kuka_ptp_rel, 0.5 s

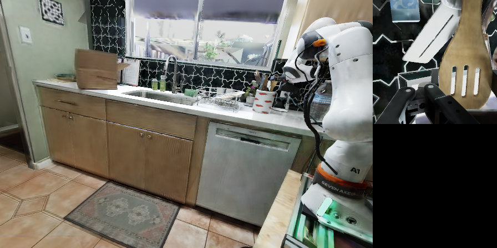R joints -30 25 -36 -91 124 152 -112, 725 443 259, 65 72 -22, -73 68 8, 62. Camera -715 111 284, 73 59 -33, 65 -75 10

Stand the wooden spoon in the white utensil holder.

PTP_REL {A1 -0.54, A2 -0.21, A3 0.74, A4 0.02, A5 -0.16, A6 0.22, A7 -0.17}
GRIP(22.0)
